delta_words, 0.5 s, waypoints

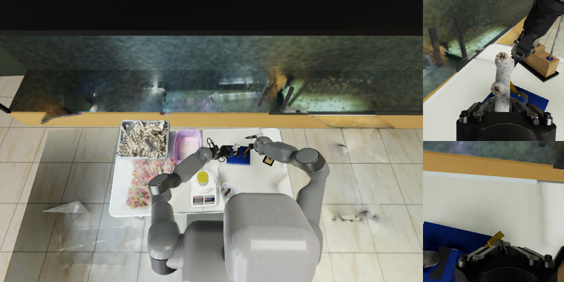R 268 1381 600, -5 93 37, 99 0 13, 0. L 146 1347 557, 73 57 38, 46 0 -89, 26. Camera 1448, -1 91 42, 100 1 0

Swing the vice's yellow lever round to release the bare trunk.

R left 8 up 1 away 8 tipaway 0 L up 1 ccw 1 close 26
